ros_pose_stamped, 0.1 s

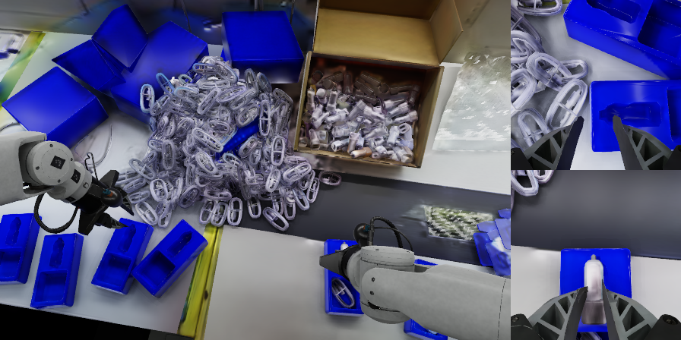R 313 -203 57, 35 3 -94, 7 -100 0, 18. L 328 310 57, -4 -34 -94, -99 11 0, 35. Camera 113 -25 838, 44 6 -90, 14 -99 0
right_pose: {position: {x: 0.3131, y: -0.2033, z: 0.0572}, orientation: {x: -0.983, y: -0.032, z: -0.179, w: 0.008}}
right_gripper: {position: 0.0177}
left_pose: {position: {x: 0.3280, y: 0.3098, z: 0.0574}, orientation: {x: 0.655, y: -0.735, z: 0.115, w: 0.132}}
left_gripper: {position: 0.0347}

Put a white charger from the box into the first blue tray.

right_pose: {position: {x: 0.3112, y: -0.2044, z: 0.0481}, orientation: {x: -0.984, y: -0.033, z: -0.176, w: 0.007}}
right_gripper: {position: 0.0039}
left_pose: {position: {x: 0.3280, y: 0.3095, z: 0.0574}, orientation: {x: 0.655, y: -0.735, z: 0.115, w: 0.132}}
left_gripper: {position: 0.0363}
